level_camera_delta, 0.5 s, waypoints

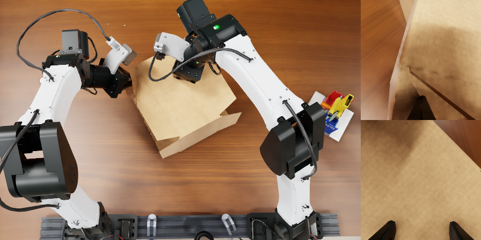R 3 736 377, -36 92 14, 29 -3 96, 48. L -128 776 360, 67 70 24, 61 -34 -72, 0. Camera 896, 0 95 30, 100 0 0

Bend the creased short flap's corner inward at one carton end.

R499513493496498499501 L491494489497498501500
